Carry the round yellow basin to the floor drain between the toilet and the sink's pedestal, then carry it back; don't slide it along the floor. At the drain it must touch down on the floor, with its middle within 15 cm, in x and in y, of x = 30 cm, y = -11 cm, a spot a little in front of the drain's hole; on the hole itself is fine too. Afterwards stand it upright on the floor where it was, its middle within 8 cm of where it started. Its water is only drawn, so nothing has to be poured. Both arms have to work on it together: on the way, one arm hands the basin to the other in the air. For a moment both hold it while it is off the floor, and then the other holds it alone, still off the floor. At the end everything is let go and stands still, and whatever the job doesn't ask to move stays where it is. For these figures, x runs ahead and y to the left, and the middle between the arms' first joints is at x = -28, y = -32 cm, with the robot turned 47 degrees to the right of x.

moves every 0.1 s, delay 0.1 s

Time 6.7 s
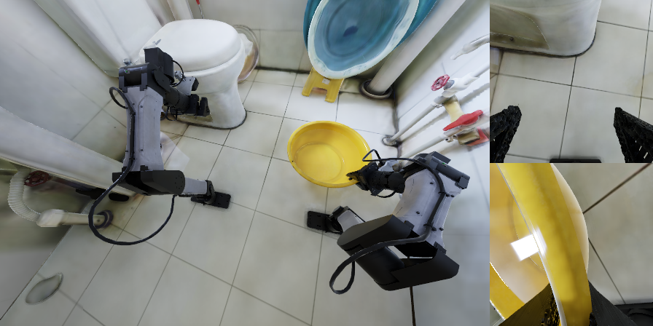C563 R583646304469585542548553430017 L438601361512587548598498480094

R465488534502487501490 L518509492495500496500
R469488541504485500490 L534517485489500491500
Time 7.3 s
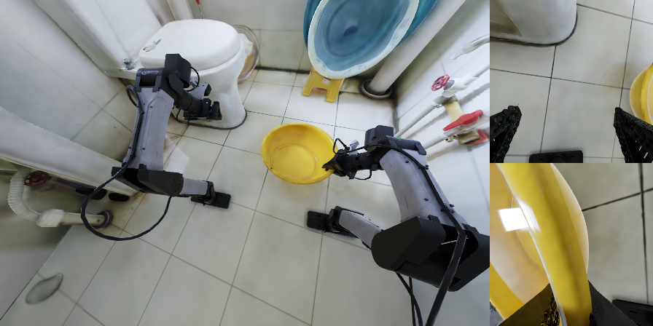C563 R562646316454586521569550448017 L454608356525591533596481479094

R458486555509484501490 L558537470467497474500
R463486547509489501490 L557542473469497475500
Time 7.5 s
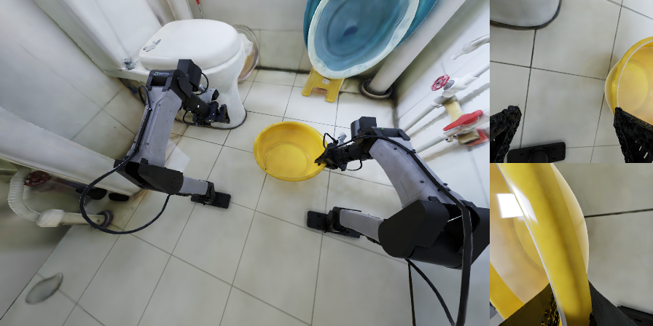C563 R556647321452586517573550454017 L459613353532592523594472482094

R469486541509493501490 L557543479472497476500
R482486531509498501490 L554542489481497480500
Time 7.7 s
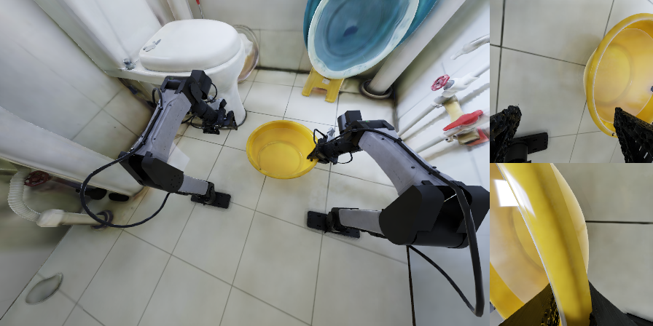C563 R549647327451586513577551462017 L468623347543590505590458491094

R491486525508500501490 L550541496488497485500
R496486521508502502490 L543535501495497489500
